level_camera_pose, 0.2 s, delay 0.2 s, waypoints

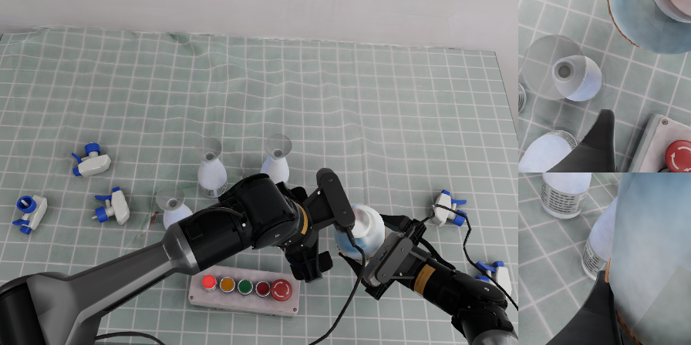R 193 730 241, -62 46 64, 59 -26 76, 77. L 96 645 212, 39 91 17, 30 5 -95, 69. Camera 861, 3 90 44, 100 -3 0
R548682310438546564559474576077 L524661303539591517530505405069

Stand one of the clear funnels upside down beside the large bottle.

R552677327440543567565477573065 L521661310541589521537505407070
